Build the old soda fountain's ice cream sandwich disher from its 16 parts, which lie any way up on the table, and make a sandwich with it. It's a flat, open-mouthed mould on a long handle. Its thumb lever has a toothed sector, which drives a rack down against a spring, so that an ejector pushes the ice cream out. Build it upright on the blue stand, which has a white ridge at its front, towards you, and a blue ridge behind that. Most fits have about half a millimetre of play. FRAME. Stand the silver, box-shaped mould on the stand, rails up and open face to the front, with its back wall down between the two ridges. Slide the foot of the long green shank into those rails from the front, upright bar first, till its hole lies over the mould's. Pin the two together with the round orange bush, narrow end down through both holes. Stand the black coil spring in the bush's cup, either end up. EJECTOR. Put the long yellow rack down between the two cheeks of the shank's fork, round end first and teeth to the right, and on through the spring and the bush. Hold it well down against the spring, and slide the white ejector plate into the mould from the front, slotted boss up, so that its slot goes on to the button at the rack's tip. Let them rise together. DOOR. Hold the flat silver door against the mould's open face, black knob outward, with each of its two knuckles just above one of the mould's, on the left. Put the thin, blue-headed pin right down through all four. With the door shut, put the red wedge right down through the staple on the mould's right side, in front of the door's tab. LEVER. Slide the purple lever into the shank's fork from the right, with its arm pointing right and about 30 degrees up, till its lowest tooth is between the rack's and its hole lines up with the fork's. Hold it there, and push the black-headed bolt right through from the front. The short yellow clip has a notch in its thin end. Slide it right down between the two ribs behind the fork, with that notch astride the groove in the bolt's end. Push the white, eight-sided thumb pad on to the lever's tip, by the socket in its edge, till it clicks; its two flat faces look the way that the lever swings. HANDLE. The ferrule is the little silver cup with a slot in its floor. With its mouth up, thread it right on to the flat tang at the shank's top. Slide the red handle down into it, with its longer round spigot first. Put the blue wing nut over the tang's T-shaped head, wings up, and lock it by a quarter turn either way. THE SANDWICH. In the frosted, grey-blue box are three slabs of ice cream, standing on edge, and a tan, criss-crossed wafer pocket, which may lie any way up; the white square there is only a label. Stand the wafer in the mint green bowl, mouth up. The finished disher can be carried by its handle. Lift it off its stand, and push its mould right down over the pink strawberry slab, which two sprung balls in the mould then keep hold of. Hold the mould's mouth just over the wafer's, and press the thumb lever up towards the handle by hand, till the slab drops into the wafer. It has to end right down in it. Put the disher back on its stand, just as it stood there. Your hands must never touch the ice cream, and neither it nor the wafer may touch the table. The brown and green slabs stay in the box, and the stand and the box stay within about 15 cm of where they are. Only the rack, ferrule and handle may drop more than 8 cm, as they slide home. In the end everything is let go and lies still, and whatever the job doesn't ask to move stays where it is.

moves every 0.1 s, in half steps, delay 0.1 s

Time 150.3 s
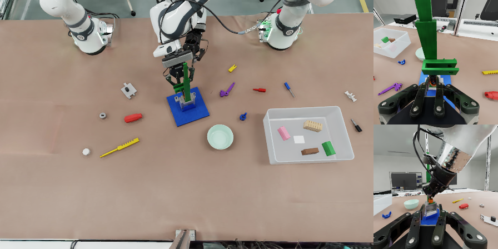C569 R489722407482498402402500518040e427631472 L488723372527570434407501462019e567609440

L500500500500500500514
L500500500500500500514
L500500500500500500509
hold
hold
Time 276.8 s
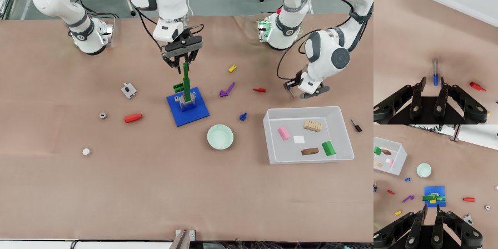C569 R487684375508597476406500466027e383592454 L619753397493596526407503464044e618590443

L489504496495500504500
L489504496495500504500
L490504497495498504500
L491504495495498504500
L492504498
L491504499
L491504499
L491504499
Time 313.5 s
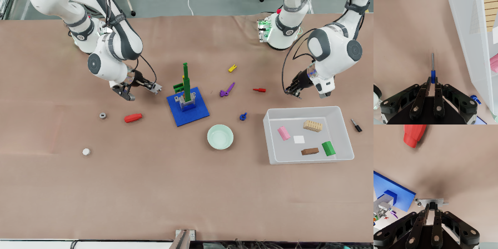C569 R447743395539589522419521555017e383595446 L607743384473596512463501407012e618588450

R539458493449472512490 L385448498511492537490
R539458493450474510490 L380446499512490539490
R540460491451474508490 L375444499512490542490
R539460493455476506490 L376446497513490540490
R537462492460478504490 L376446497512490539490
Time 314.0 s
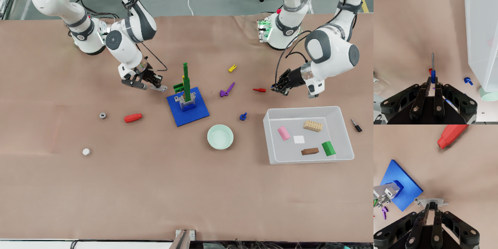C569 R453743395528596501409526533017e385594451 L587736386453586518469503405012e616588451

R536464491466480503490 L385450495513490538490
R533466487468482502490 L389456495511490537490
R531470483468486502490 L397460493510492534490
R529472482471486502490 L402466493510492534490
R531474486471486502490 L405468493511494532490
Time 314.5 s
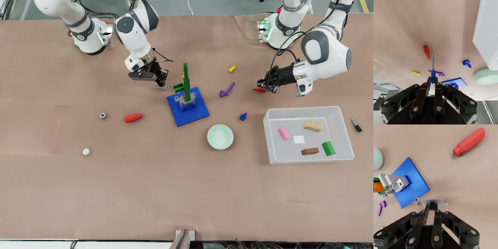C569 R457741395523596486405525518017e388595456 L569729387436574520475505403012e615588450

R533474487472486500490 L406472491511494532490
R538474487472486500490 L407472489511494529490
R538476490473486498490 L408472487511492529490
R540478491472486500490 L407470489510492531490
R541480489472486500490 L406468491510492531490
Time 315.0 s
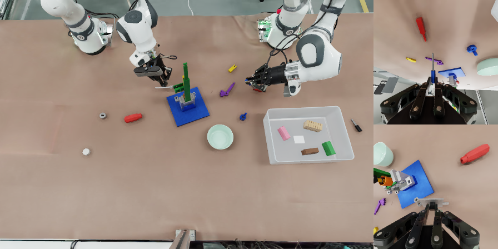C569 R461741394521594474403523506017e394597463 L555725388424561521479508403012e613589447

R544480489469484501490 L404468490510492534490
R549482487468482502490 L401466491510492534490
R555482486466480503490 L399466490510492534490
R559484486463478504490 L398466489510492534490
R560484484463478504490 L395466489512492535490
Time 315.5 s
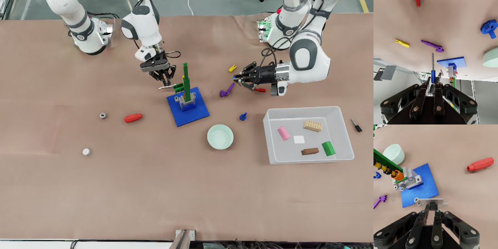C569 R466741394519590460402517492017e402602475 L540720389414546521483512402012e611590442

R559486483465480505490 L395464489512492535490
R557486482466482503490 L398464489512492535490e467524453
R554486483468482502490 L400466488510492534490e466524455
R553486485471484502490 L403466487509492533490
R550486486474484501490 L406468486509492533490
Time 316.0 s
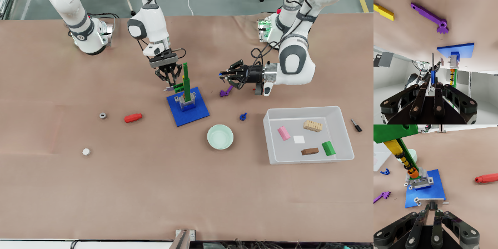C569 R472742392519582446403508478017e411613489 L524715391406529520485517403012e607593436

R549484487474484501490 L413466486510490531490
R549484487475486499490 L419468485510490531490
R547484488477486500490 L427470485507492527490
R548486486478488498490 L435472485505494524490
R542484483483490497490 L445476484504494521490
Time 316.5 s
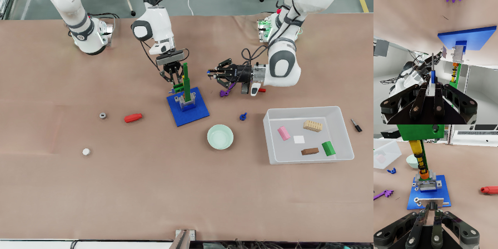C569 R477743391521575437405500468017e416623498 L512712391402515517486521403012e603596431

R538484478487492495490 L454476484503494518490
R531482479491496495490 L460478486502494517490
R527482481495498492490 L467478485501496514490
R525482485500498493490 L473480487499496513490
R523484488500500493490 L477482484498496511490
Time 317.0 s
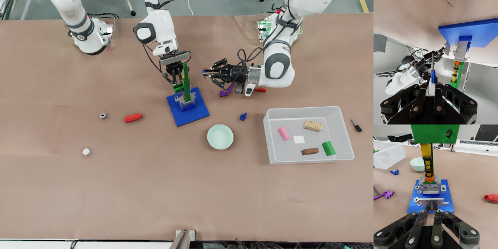C569 R480743388522571433406497466017e418628501 L508711391402510516487523404012e601598429

R521484492501500494490 L479482485498496511490
R519484495501498494490 L479482485498496511490
R517486498501498494490 L479482485498496511490
R515486497501498494490 L479482485499496509490
R514486499501498494490 L480482486499496509490
R514486499501498494490 L480482486499496509490
R516486500501498494490 L479482488499496509490
R516486500501498494490 L479482488499496509490
R516486500501498494490 L479482488499498509490
R516486500501498494490 L479482488499498509490
R516486500501498494490 L480482486499498509490
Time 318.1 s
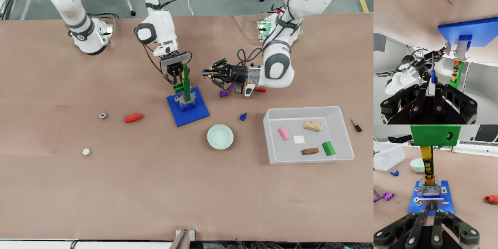C569 R481742387522571433406498466017e419629500 L508711391402509515487523403012e601598429

R514488499 L479482488499498509490
R510492499 L479482488499498509490
R504494500 L479484488499498509490
R502496504 L479484488499498509490
R501498505 L479484488499498509490
